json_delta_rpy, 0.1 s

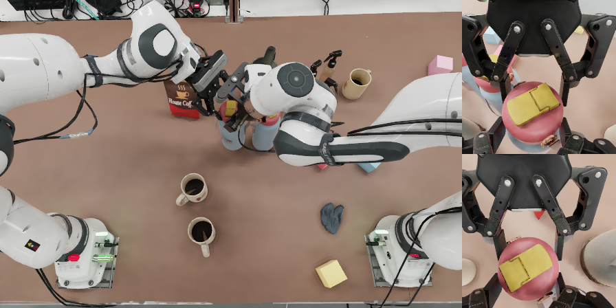R 334 5 263, 28 33 -90, 80 -60 2, 65. L 357 36 259, -37 -54 -75, -80 59 -3, 65. Camera -89 8 1036, 36 2 -93, -1 -100 -2

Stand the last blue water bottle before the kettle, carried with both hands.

{"right": {"position": {"x": 6.9, "y": -1.8, "z": 0.0}, "rotation": {"roll": 0.1, "pitch": 0.1, "yaw": 0.0}, "grip": 0.29}, "left": {"position": {"x": 6.9, "y": -1.7, "z": 0.0}, "grip": 0.29}}
